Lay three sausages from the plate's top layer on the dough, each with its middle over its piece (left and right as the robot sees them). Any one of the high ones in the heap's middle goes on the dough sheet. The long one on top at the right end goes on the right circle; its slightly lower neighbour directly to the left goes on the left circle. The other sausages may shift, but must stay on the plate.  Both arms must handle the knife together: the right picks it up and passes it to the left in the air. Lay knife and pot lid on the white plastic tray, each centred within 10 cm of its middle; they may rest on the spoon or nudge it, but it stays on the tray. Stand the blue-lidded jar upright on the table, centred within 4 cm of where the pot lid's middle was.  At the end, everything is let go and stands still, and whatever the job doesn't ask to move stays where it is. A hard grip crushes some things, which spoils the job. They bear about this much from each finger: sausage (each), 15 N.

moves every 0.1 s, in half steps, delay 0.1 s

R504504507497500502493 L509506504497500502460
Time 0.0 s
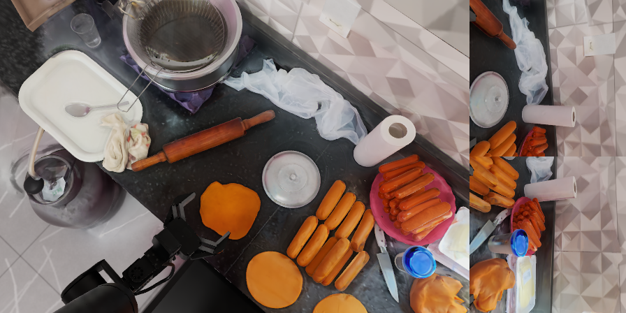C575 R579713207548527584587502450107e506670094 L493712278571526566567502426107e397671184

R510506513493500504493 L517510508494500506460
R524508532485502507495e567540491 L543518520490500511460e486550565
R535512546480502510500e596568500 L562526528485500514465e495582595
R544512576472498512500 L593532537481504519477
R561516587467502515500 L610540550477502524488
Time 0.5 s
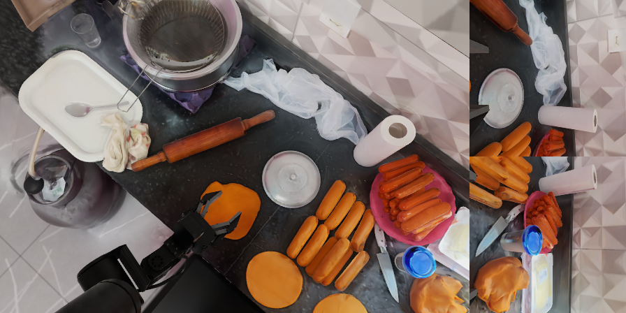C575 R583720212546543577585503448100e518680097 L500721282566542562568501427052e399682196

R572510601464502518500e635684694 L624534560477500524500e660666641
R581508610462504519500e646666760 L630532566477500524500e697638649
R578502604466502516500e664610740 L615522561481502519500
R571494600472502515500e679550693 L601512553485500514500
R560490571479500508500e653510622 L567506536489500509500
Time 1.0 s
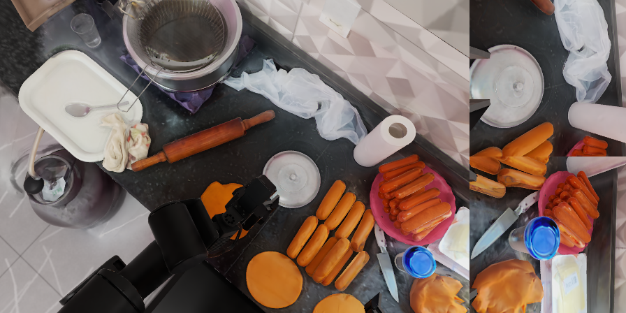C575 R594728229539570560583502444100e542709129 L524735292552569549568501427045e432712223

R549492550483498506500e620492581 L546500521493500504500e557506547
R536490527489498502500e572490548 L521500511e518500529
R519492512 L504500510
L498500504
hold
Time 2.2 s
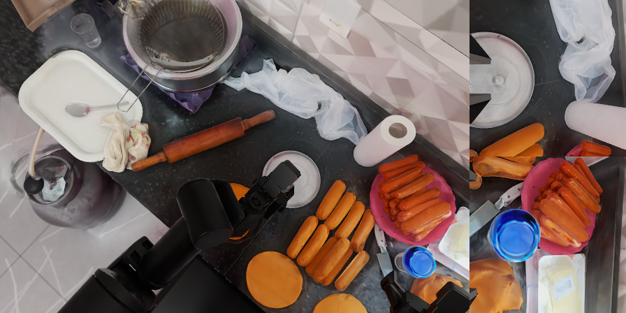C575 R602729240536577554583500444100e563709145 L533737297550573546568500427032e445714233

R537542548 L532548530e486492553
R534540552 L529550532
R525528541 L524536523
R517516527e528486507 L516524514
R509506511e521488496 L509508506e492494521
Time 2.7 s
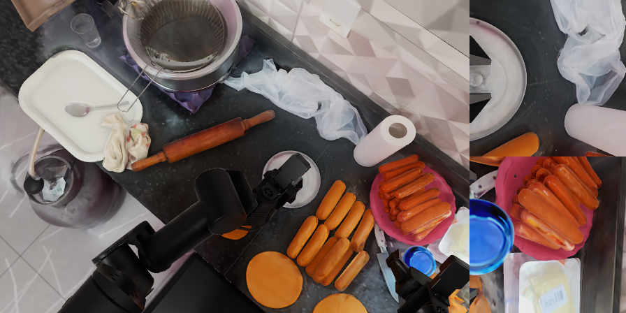C575 R610737251535577553583500445100e573705147 L540747304550573546568500426031e444712241

R507502500 L503502501e490496518
R502500499500500500460 L499500503501500502469
R502500499502502499460 L500502500500500500469
R502500499502502499468 L502502499500500500480
R499502498500500500485 L501502497500500500489
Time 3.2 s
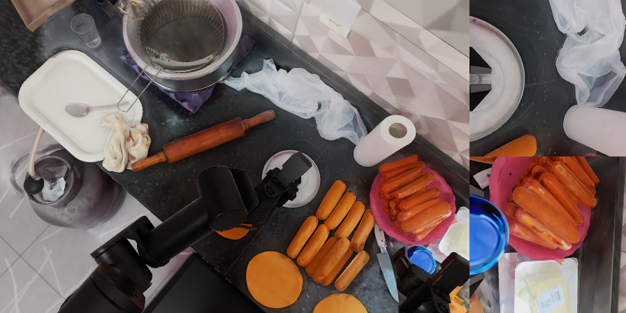C575 R611738252536576554583500444075e575704147 L541747305550573546568500427012e443712244

R499502498500500500485 L501502497500500500489
R499502498500500500485 L499502498500500500489
R500490500 L499492498
R500480500 L500484500
R501452502 L501458502
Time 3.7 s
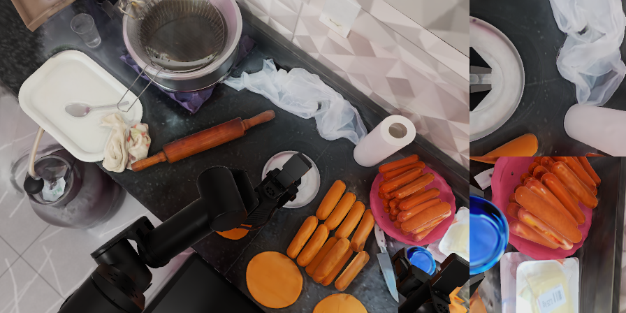C575 R610737251536577553583499444075e575704147 L540747304550574546568500426012e444712244

R502424508 L503436505e512496523
R506410510e535480523 L506422506e518494529
R506410510e550470516 L500426512
R514436503 L504442510
R509458506 L507458507
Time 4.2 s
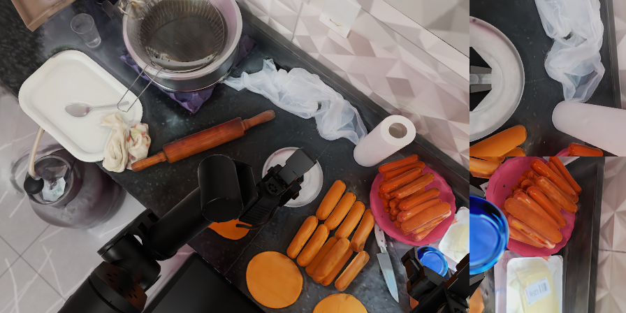C575 R610721251536577553583500444075e580701151 L540734304549574546568500426012e448711247

R505480504e523482495 L503478505e501496516
R506488501e521486492 L503488505e492496517
R504494500 L497498507
R502494503 L499496503
R502494503 L501496502
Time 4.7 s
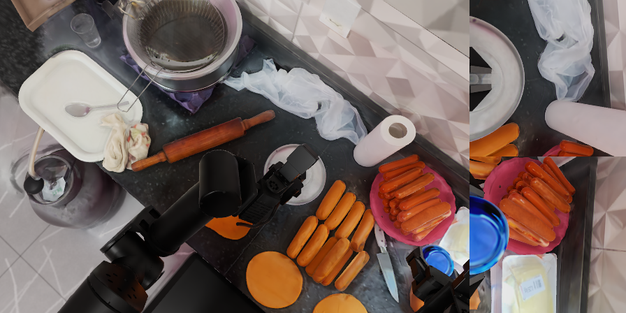C575 R610718252536577553583500444075e584698151 L541731304550573546568500426012e449711249

R502494503 L501496502
R501494502 L501496502
hold
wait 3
R491500508500498500490 L485500502
R479500515500494500490 L472498503500496500490
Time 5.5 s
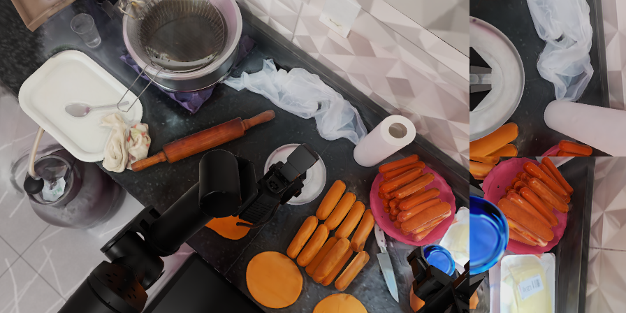C575 R611717252536576553583500444075e584698152 L540730304550573546568500426012e448711248

R452502537500488500490e512490516 L435500505498490501490
R433502551498484501490e515490528 L405502502498486501490e419496482
R407502566497480499490 L372504506498480501490e384488475
R394502579500478500490 L349508511500476504490
R378502589501474502490e488498576 L341506509500476504490
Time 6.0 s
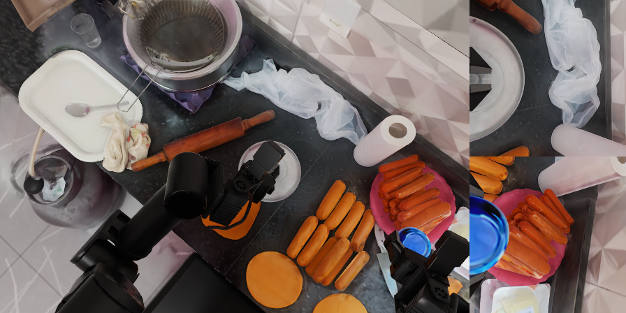C575 R596717263530577557589499454075e585697160 L520728306546572552576499435012e433709244

R382502587500472500490e492490578 L341506504499476503490e364454443
R385498587500472500490 L341506504499476503490e365440437
R383498588500474500490 L339508502499478506490
R382498587500474500490 L339508502498476504490
R381500585500474500490e484468585 L338506503498476504490
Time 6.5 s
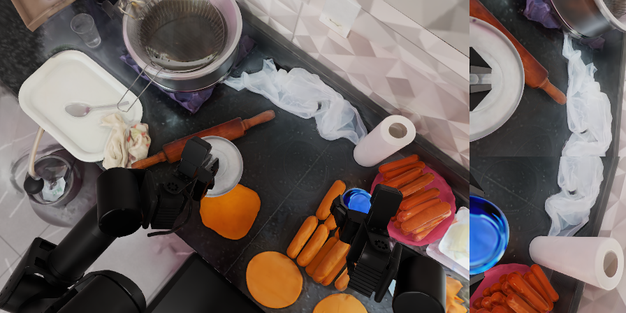C575 R567718285517576562597500475075e579696180 L483727309535572560587498451012e405698228

R388504581500476500490e488460580 L338506503496474505490
R396506578501476497490 L337504506499474506490
R416530561499480498490 L341500516499472503490e463436431
R437552546499486498490 L339502521498470504490e470444451
R469580522499494498490e496494509 L343502535498468504490
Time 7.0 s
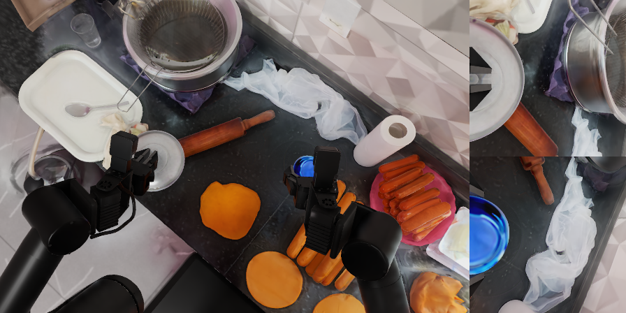C575 R542721303504576565600500493075e574690197 L446726312521572566596499471012e393685209

R481592507e504502495 L348498547497466502490
R501578497 L358492564498464501490
R503552493 L365490578501462502490
R501524497 L382488594503462501490
R501512497 L391488602500460500490e492510594
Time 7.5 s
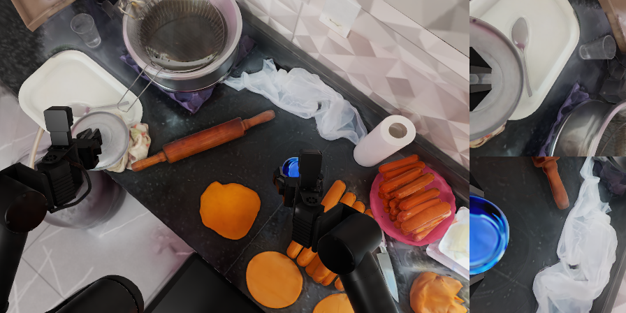C575 R539737306503576565600500495075e574690197 L410725327498573568600500502012e391682214

R501506497498498501525e514488503 L407486616502460499490e496506613
R501504497498498501525e517484504 L414484623502460499490
R506504499499500498521 L438488609501466497490
R505508497499500498506 L451486596502472499490
R498508497 L470492565502482499490
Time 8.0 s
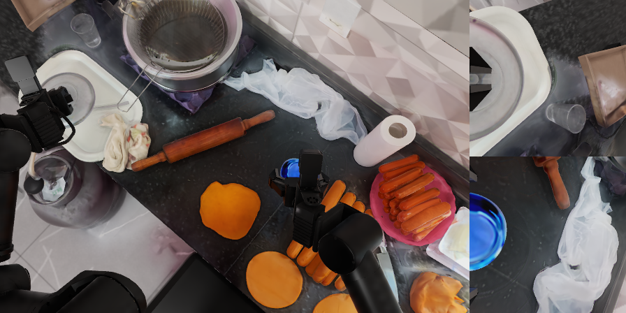C575 R539737306503576565600500496099e575688197 L388723353475573563593500536012e391684238

R499504498 L483494541500490500490
Re513486506 L492500517
Re512486504 L497500507
R506500501
hold
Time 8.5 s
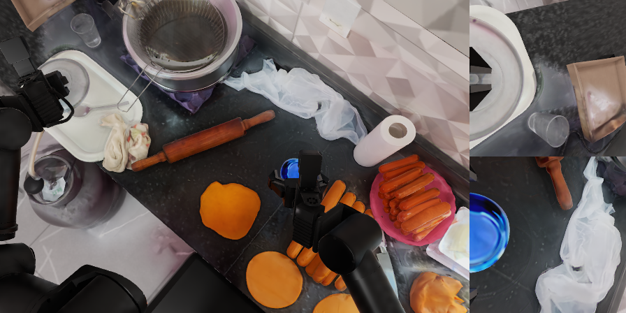C575 R539738305502576565600500496100e576687197 L385722361471573562591500542012e392683246

hold
hold
hold
hold
hold
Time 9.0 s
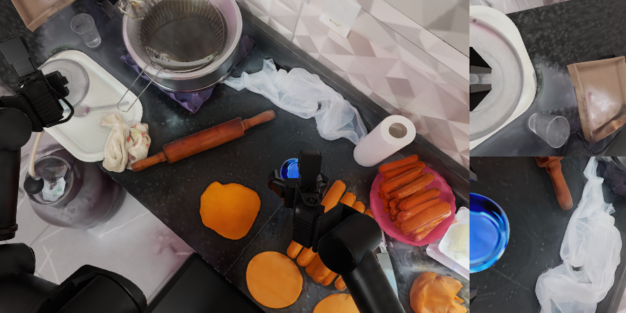C575 R539738305502576565600500496100e577687197 L385722361471573562591500542012e392682247

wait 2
R501490490 L498514508
R500478481 L496526517
R502456461 L491554531
R503442444 L488574545
R527454434502498499460 L490582537
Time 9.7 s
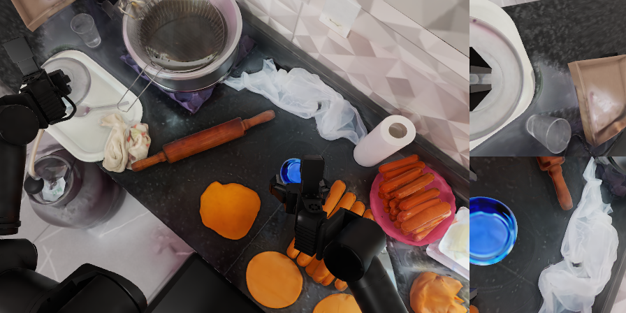C575 R539732300503577564600500496100e580687193 L383729366471573562591500542012e393682250

R550472429503496501460 L494572529
R584496415503494501460 L498550515
R599504409504492500474 L501528506
R612510403503494498487 L501522502
R609508402503494498494 L500528500
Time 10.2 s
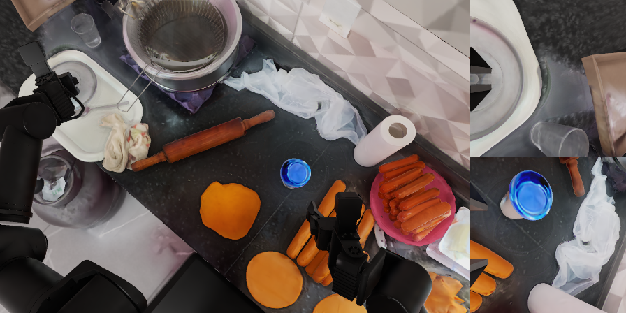C575 R556727280499575567600500501049e595684172 L382743370471573562591500542012e397683255

R609512402503494498500 L502520499
R609516402504492500500 L502508499
R609528402503494501500 L502504499499500498529
R608538401502494499500e503450383 L501504497499500498529
R589544412e495462407 L501502497500502500524
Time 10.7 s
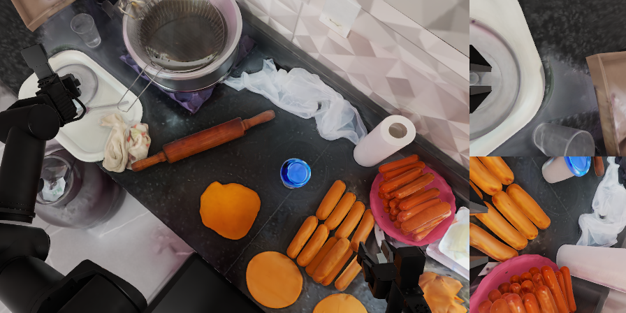C575 R583731257494571570600500509046e605672141 L382745371471573562591500542024e397684256

R575546423500496500500 L502502499500502500507
R547536447 L503492493
R534528463 L504482488
R511514484 L511460472
R505508492 L515444460
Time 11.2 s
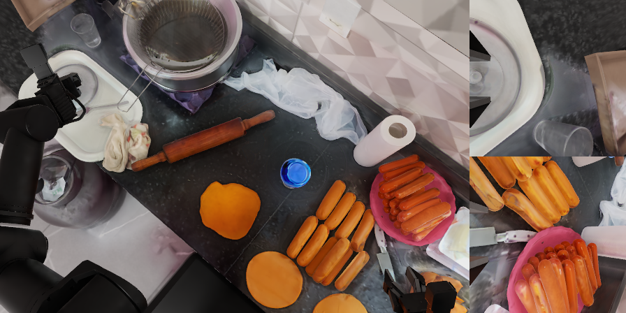C575 R598738244492570571599500511046e604665127 L383743369472573562591500541039e396684253

R496502498 L521424447502500499506
L524412436500500500506
L523418441
L519428451
L511454465
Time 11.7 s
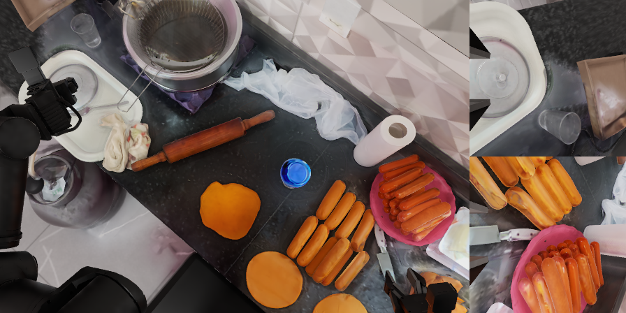C575 R598739244492571570599500511046e604665127 L389724356472574561591500542045e393685243

L507470477
L503488489
L501496497
hold
hold
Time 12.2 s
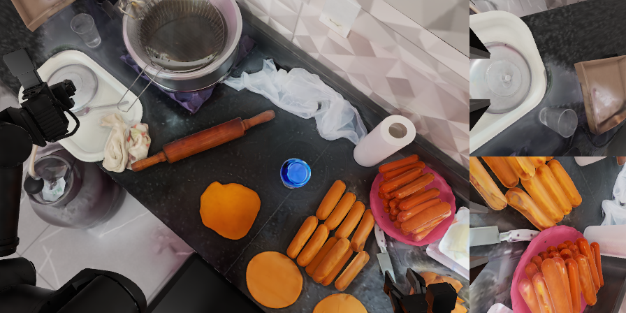C575 R598739244492571570599500511046e604665127 L390719352472573562591500541045e392685239

R500510507 L506502487500502500500
R499520514 L512502474500504500500
R495542534 L528506446500510500500
R493558549 L539508422500516500500
R490558548 L554514394497520499500
R493552537 L560514376497522499500
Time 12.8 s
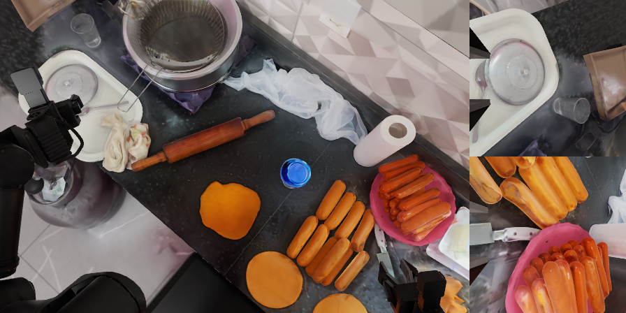C575 R597748250492571570599499511046e602672133 L397719340478573564594500533045e393686227

R497534525 L571514372497530499500
R496522517 L573512375498532501500
R499508510 L587506386499540503500e498442382
R499502506 L598504393498548501500e488420397
R500498504502502499460 L609502410497556502500
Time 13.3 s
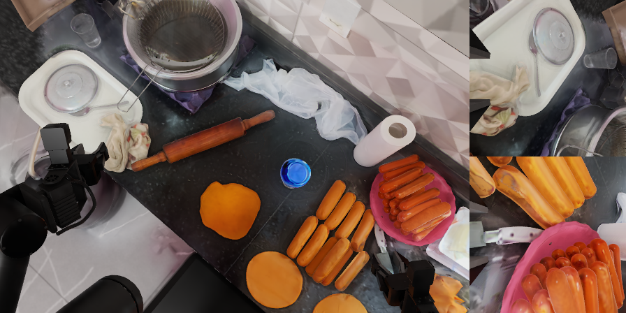C575 R597754254492571570599500511046e601678138 L418721312499573568600499503045e394681201

R500498504502502499460 L611496429499560503500
R498502501500500500465 L614490453501562502500e456422506
R497502499500500500473 L615488465500562500500e444424539
R497502499500500500473 L612490469500564500500
R497502499500500500473 L612488471500562500500
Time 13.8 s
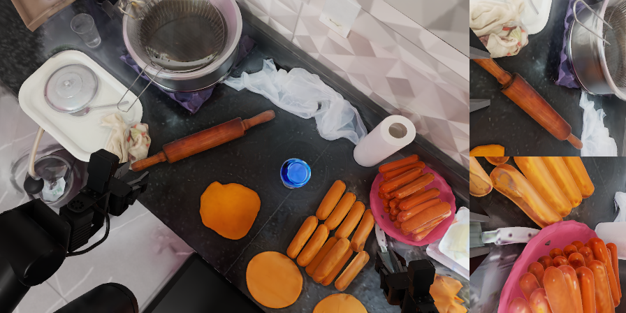C575 R597754254493570571599499511028e601678138 L446718299534572560587500451045e386664198

R498500489500502500490 L611486474502562499500
R497498480500504500490 L612484476502562499500
R500496453498512501490 L595488479502552499500e475480605
R502494435500518500490 L580488486502544499500e483480598
R501486425500518500490 L551496487500530500500
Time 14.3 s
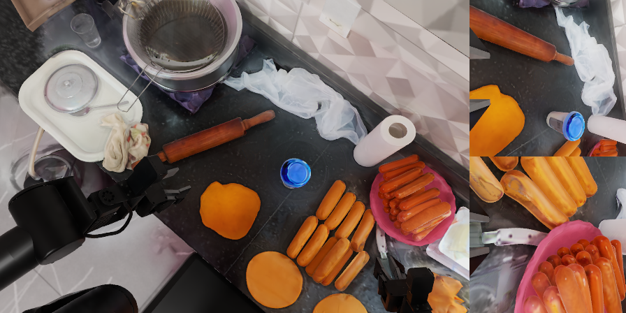C575 R596754249497571571600500505027e600676134 L472715293560571537553500415045e378659219

R498480424500518500490 L534496493502518499500
R500460446500512500490e499458449 L515498498500508500500
R499448468500506500490e501460464 L506500499
R504426491
R505420497
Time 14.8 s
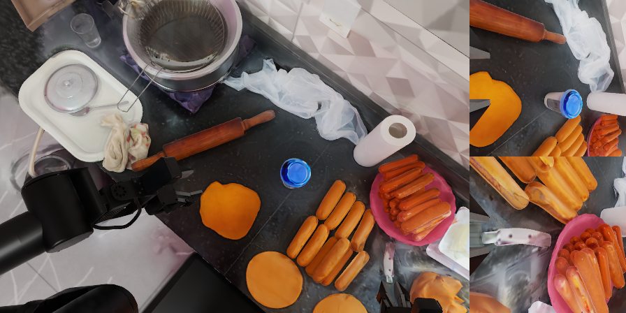C575 R595746236504571570600501493027e600667122 L478714292564571530543500410045e377658228

R507432503 Le496486505
R509452504 Le496484505
R506476501
R507486503
R504492502
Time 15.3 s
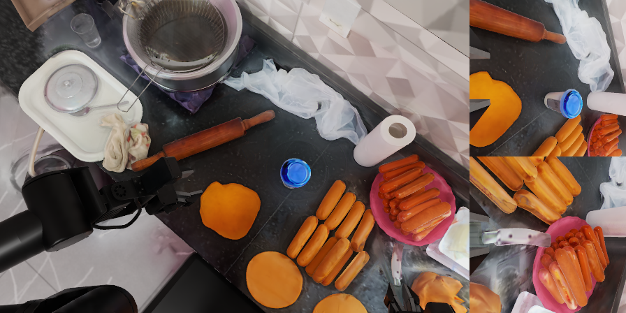C575 R595735235504571571600501493027e602660119 L478714292564571530543500410045e377656229

R504494502
R504494502
R504494502
R504494502
R503496501
hold
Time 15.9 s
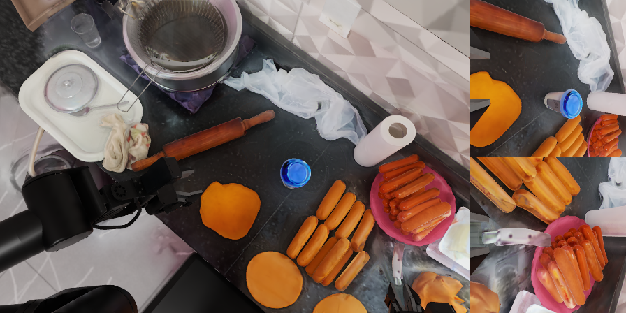C575 R596735235505571571600500493027e602660120 L478714292564571530543500410045e377656229

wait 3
R491498505500496500490 L506498499502504499500
R481496512500490500490 L512498497502510499500
R455490526500478500490 L530498491500524500500
R435486535500468500490 L544496487498534501500
R408478549501454502490 L562490486500544500500
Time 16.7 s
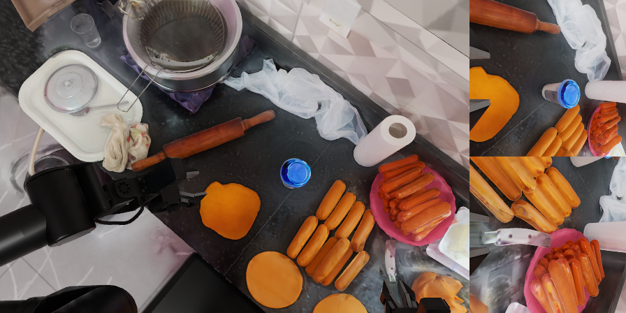C575 R590733238498571570600499504027e603662122 L482714290567571523533499405045e377655235

R391472560501446502490 L571488485502552499500
R380466569503442501490 L577490483502558499500
R375464572503438501490 L577490483501558502500
R376466569503438501490e498552612 L577490481501558502500
R384468567503442501490e493542619 L577488481503560501500
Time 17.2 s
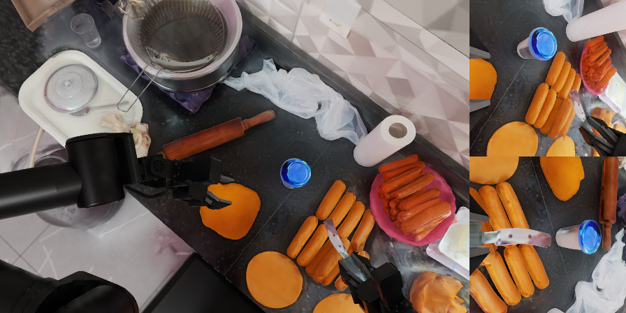C575 R562727252463571560585500552027e604672140 L500711286570570489486499401045e385649262

R402476555501454502490 L574492483503558501500
R420480545500462500490 L572492484503556501500
R448488530499474498490 L562496486501548502500
R466492521502484499490 L552498489501542502500
R486498508500492500490 L533502492501528502500
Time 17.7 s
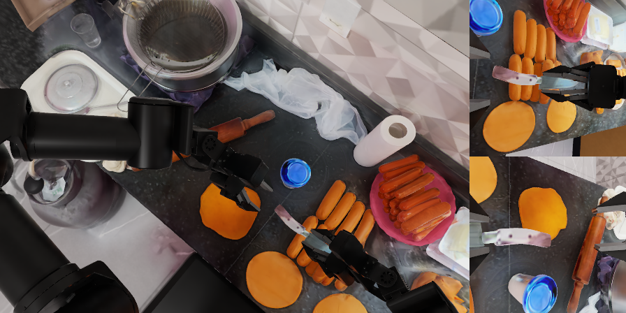C575 R543722263445571545563500578027e603677161 L517708282559570459442500418045e405639287

R492502502 L520502495501518502500
L508500498501508502500
hold
hold
hold
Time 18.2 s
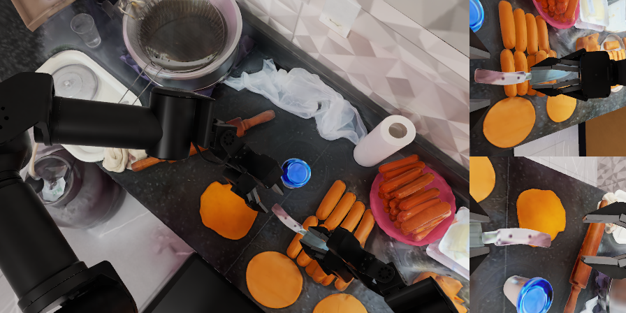C575 R541722263444571543561500579027e603677163 L521708281553570453434500425045e414636293

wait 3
L502508496500500500495
L506516494500502500495
L513536487
L519552486498502501500
L520560479499504503500
L520560479
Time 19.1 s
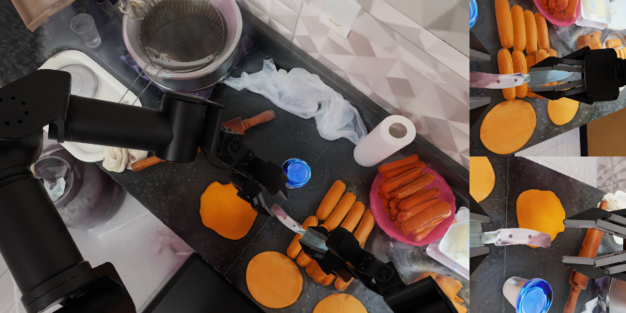C575 R541722263444571543561500580027e603677163 L525714279553570453433501426040e419637295

L513544483
L506530487
L503516493
L501508497
L498504501498500501460
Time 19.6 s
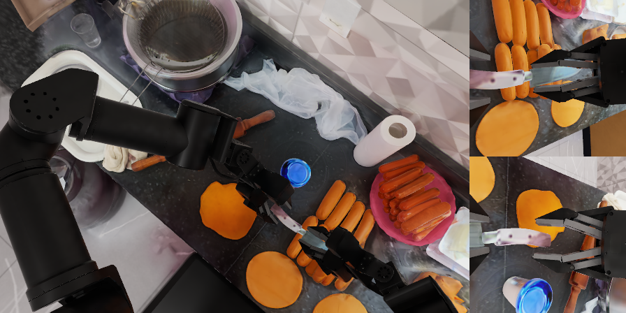C575 R541722263444571543561500580027e603677163 L527722276552571452432500427040e425638298

L498502501498500501460
L500502500498500501472
L499502498500500500478
L499502498500500500478
L499502498500500500478
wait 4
R500498500500500500518
R500498500500500500518
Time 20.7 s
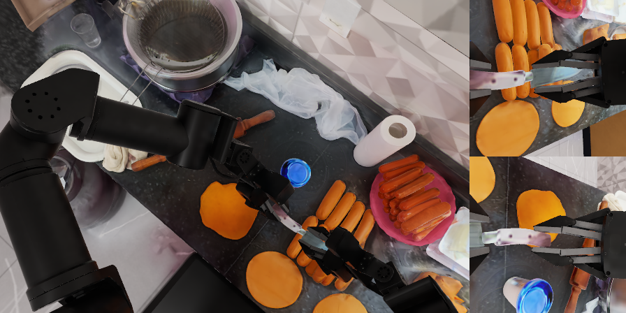C575 R541722263444571543561500580027e603677163 L527722276552571452432500427022e425638298

R500498500500500500516
R500502500500500500505
R500502500
R502502499
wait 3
R506488494 L493498504500496500490
R511476491 L483500506500490500490
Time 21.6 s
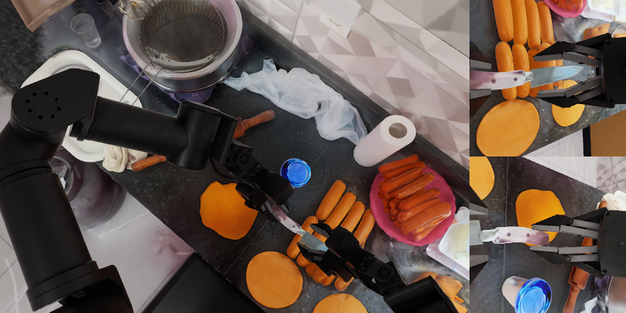C575 R541722263444571543561500580043e603677163 L527722276552571452432500427022e424639297

R526448484 L460502511500476500490
R536426478500502500500 L440504513498466501490
R552430485501514497490 L414504517497454499490
R557446493500524496490 L400504521499446498490
R563476503495538496493 L391504522499440498490
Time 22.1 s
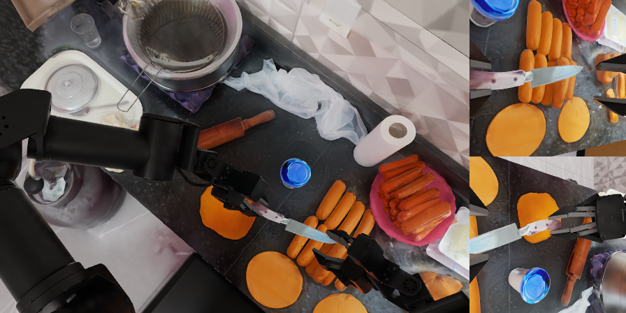C575 R549709259447571546565501576039e606672159 L513723279563571469455500411022e405642286

R568498512493548497500 L391502522499438498490
R568510515490554499500 L390502523497436499490
R570510518491558501500e463560520 L387504522497436499490
R571510520492558502500 L385506524499436498490
R570512518491560505500 L384508525497436499490
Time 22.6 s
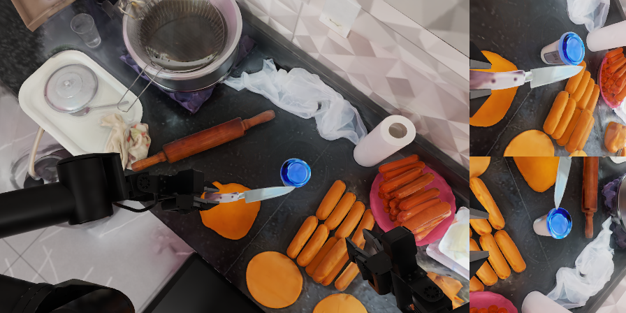C575 R568709263475577559592501538035e602679160 L486724286571571506507501400022e379650247

R568512519491560508500 L385506524497438499490
R573514519491562508500 L387504522498438501490
R581516518489566509500 L388504524498436501490
R584518519489568509500e516484495 L388504524498438501490e520502384
R580522516489564509500e521480492 L391502525500438500490
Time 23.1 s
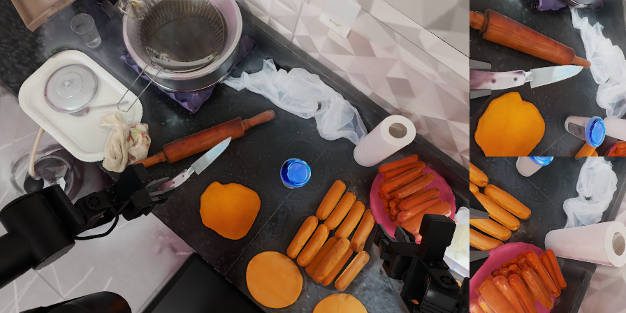C575 R586712268503580560599507485035e593689167 L458725293557571542559500419022e377648213

R582520511490558506500 L393500528499438498490
R574518513494558509500 L396500529499438498490
R570516515495558510500 L392500531500438500490
R567516517496558512500e492500526 L402502532502438499490
R570514518496558512500e496496528 L408506538502438499490e515532486
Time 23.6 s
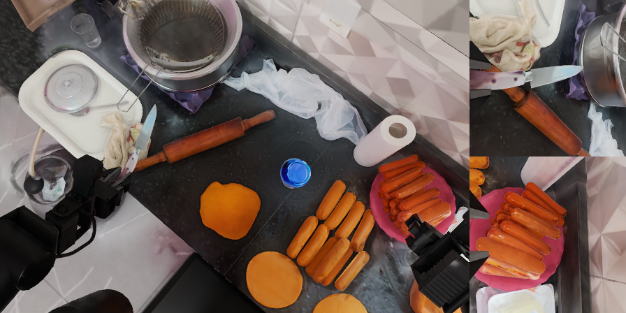C575 R607716271527585545575511435035e593688169 L431726300526571565593500462022e383653195

R562510516498550508500 L420510542502440499490e507540507
R552508515500542507500 L427514542500442500490
R532506511499528506500 L441518546501442497490
R521502508500518504500e509486511 L447520551501442497490
R509498506501508502500e516484499 L457522557502440496490e516584561
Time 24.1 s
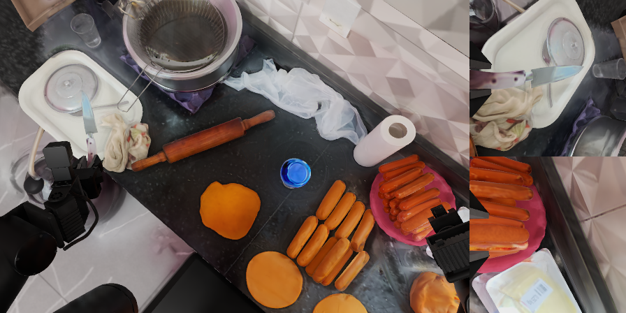C575 R620719274535588532546513412035e592688175 L410729310487571569599502517022e387667197

R507498500 L465524561503442498490e521586572
L471530560502444496490
L472530564502442496490
Re515486491 L477534559502448496490
Re520482490 L483538553502456496490
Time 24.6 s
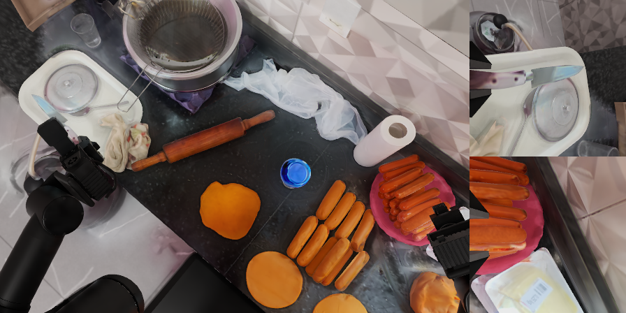C575 R620719275535588531544514411035e593686175 L398736323453570553576502565022e395687213

R503498498 L490560534502472496490
L500576523501486497490
L503568505499494498490
L504548502
Re516484492 L503524501
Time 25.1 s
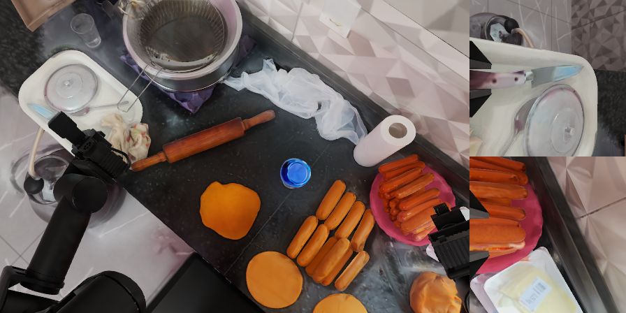C575 R621719275536588531544513411035e595684174 L396750329445570544563500578022e404698223

Re516484492 L502510499
R505498497 L502502499500500500514
L502502499500500500510
L502502499500500500508
hold
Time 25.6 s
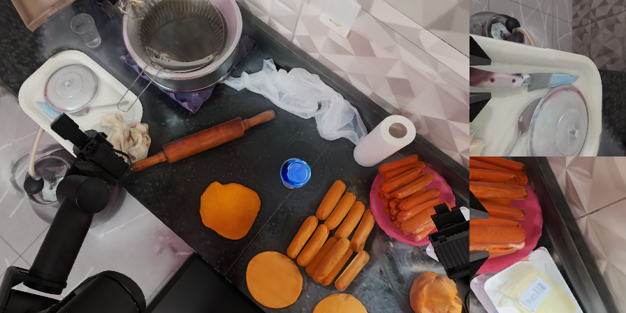C575 R621719275536588531544513411035e597682174 L396752329445570544562500578030e404698223

hold
hold
hold
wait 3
R505510504 L500486500
R507522507 L500474500
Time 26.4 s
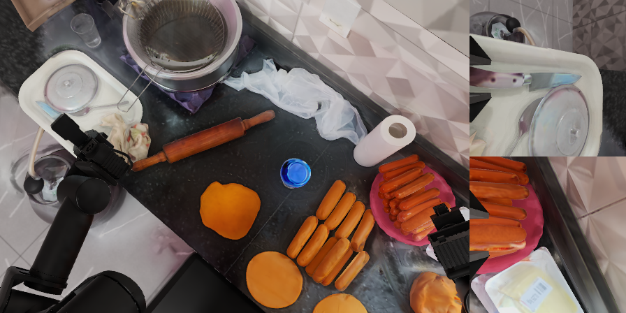C575 R621719275536588531544514411035e597682174 L396752329445571544562500578031e404698223

R512550512 L506440494
R510572520 L513412487
R507570515 L525400483
R499556510498498501500e495502510 L530404477
R497538507e499500506 L525432483
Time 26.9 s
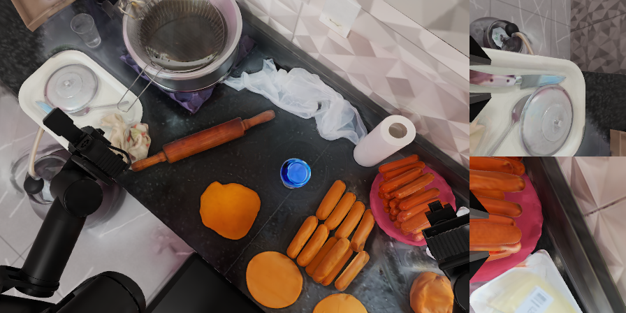C575 R623732278536588532544514411035e595683176 L400735325445571544562500578031e402696221

R498526501 L514456489
R501524502 L506480494
R498528504 L502492499
R494522501
R496510500
